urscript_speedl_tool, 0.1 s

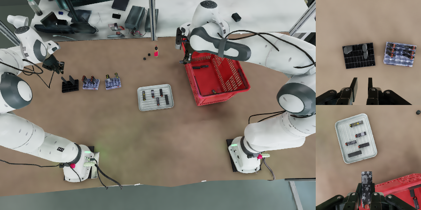R 151 823 649, -15 99 -2, 11 4 99, 19. L -661 953 667, 0 100 0, 100 0 7, 22. Camera 1166, -1 91 41, 100 1 0

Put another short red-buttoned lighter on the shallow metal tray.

speedl(in_tool([0.167, -0.191, 0.020, -0.22, -0.03, 0.88]), a=5) # right
rq_move(255) # right
speedl(in_tool([0.000, 0.000, 0.000, 0.00, 0.00, 0.00]), a=5) # left
rq_move(192) # left
